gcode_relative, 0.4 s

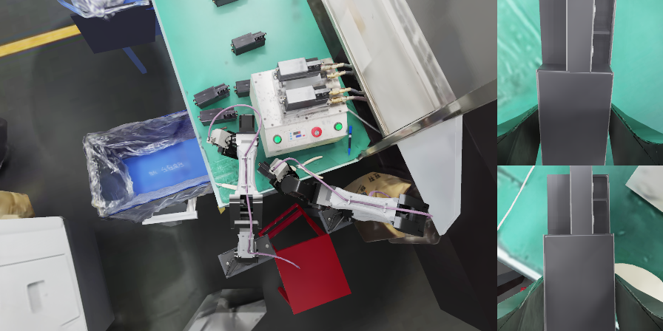R 238 -2 85, 65 34 -68, 46 -89 0, 50. L 413 103 57, 27 35 -90, 81 -59 1, 50. Camera 172 147 1117, 15 -6 -99, -39 -92 0

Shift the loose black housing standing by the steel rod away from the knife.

T1 G91 G1 X0.1 Y-0.2 Z-0.3 A0.0 B0.0 C0.0 S6.5
T2 G91 G1 X-0.9 Y0.5 Z-4.1 A0.0 B0.0 C0.0 S9.0
